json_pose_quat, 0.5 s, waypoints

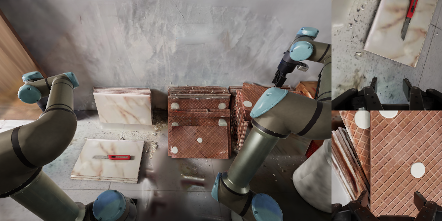R 622 -548 319, -5 4 -100, -91 41 6, 84. L 371 691 218, -28 -9 -96, -91 -29 29, 49. Camera -128 58 930, 67 4 -74, 4 -100 -3
{"right": {"position": [0.622, -0.548, 0.319], "rotation": [0.010, 0.544, -0.838, -0.030], "gripper": 0.084}, "left": {"position": [0.371, 0.691, 0.218], "rotation": [0.120, 0.800, -0.582, -0.086], "gripper": 0.049}}

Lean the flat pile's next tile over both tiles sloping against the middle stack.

{"right": {"position": [0.630, -0.554, 0.272], "rotation": [0.011, 0.546, -0.837, -0.031]}, "left": {"rotation": [0.119, 0.800, -0.581, -0.086], "gripper": 0.048}}
